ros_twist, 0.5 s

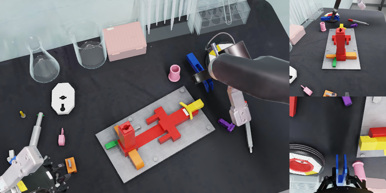R 603 -196 64, 40 7 -92, -23 97 -3, 18. L 406 217 103, 32 -71 -62, -93 -38 -5, 21. Camera 93 86 1089, 42 -10 -90, -23 -97 0

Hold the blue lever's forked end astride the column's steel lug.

right_twist: {linear: {x: -0.086, y: -0.063, z: 0.015}, angular: {x: 0.00, y: 0.01, z: -0.23}}
right_gripper: {position: 0.000}
left_twist: {linear: {x: 0.000, y: 0.000, z: 0.000}, angular: {x: 0.00, y: 0.00, z: 0.00}}
left_gripper: {position: 0.021}
